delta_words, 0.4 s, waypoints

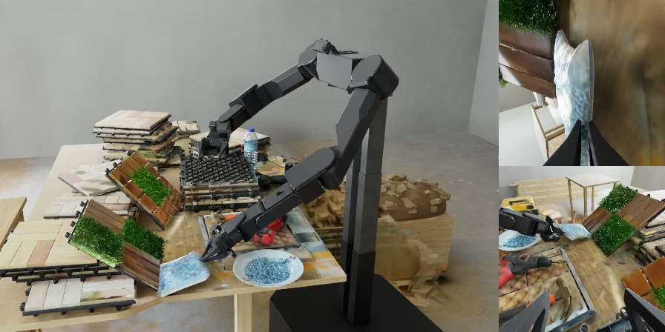R -150 647 1860, -20 28 -94, -98 0 21, 72. L -144 831 1428, -77 55 -32, 50 84 21, 6. Camera 878, 0 34 94, 100 0 0

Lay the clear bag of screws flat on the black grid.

R right 0 tipaway 0 open 1 L right 34 up 11 away 10 tipaway 2 cw 1 tipright 6 close 6
